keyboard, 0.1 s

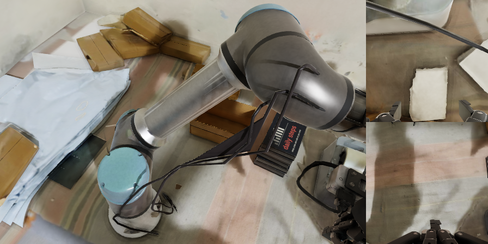R 287 497 163, -11 99 9, 56 -2 83, 1. L 679 640 382, 22 97 -14, 53 0 85, 87. Camera 702, 0 73 68, 100 0 0

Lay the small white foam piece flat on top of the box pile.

R> x1 L> d1 f6 s1 x1
